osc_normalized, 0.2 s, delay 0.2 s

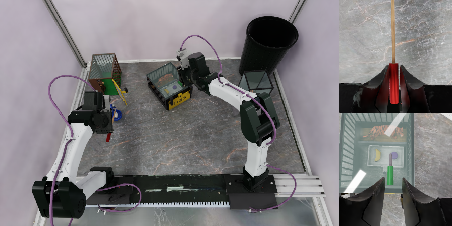R 472 -31 168, 70 46 -54, 56 -83 1, 25. L 212 300 145, 43 1 -90, 5 -100 1, 14. Camera -176 1 949, 50 4 -86, 0 -100 -4

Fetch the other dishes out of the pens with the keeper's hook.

[0.002, 0.005, -0.006, 0.000, 0.000, 0.000, 0.39, 0.000, 0.000, 0.000, 0.000, 0.000, 0.000, 1.00]
